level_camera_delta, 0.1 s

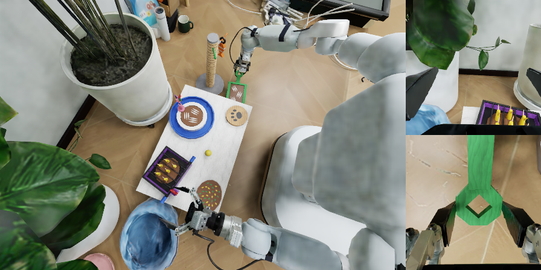R 250 994 741, 0 100 0, -98 0 18, 54. L -120 578 -51, -94 1 34, 34 -4 94, 100. Camera 1068, 0 96 29, 100 0 0

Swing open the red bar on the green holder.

R501498501500500500459 L500500500500500500496
